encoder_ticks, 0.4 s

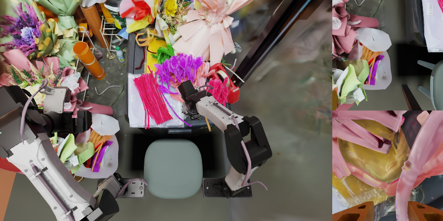R joints 26 110 71 -43 10 51, 346 -93 35, 20 -9 -98, -44 -90 -1, 28. L joints 37 76 96 -90 16 35, 225 345 311, 43 -1 -90, -1 -100 0, 94. Camera 43 42 869, 35 -1 -94, 0 -100 1
2341,3300,2850,1563,2159,2628,28,2469,2911,3144,1026,2228,2446,94

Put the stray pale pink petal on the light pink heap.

2335,3300,2830,1570,2156,2623,29,2469,2911,3144,1026,2228,2446,94
